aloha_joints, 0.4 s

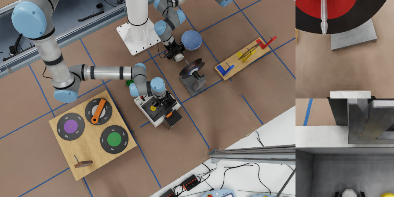R joints 38 -51 85 -79 109 55, 540 -130 46, 14 2 -99, 16 -99 0, 36. L joints -8 -123 -109 -68 -69 -78, 317 143 60, 41 31 -86, -7 -93 -36, 65. Camera 787 -377 1445, -22 13 -97, 50 86 0
[-0.145, -2.154, -1.897, -1.192, -1.205, -1.359, 0.74, 0.659, -0.896, 1.487, -1.371, 1.904, 0.961, 0.41]

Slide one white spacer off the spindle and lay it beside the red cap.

[-0.141, -2.160, -1.832, -1.235, -1.200, -1.358, 0.35, 0.659, -0.896, 1.487, -1.371, 1.904, 0.961, 0.41]
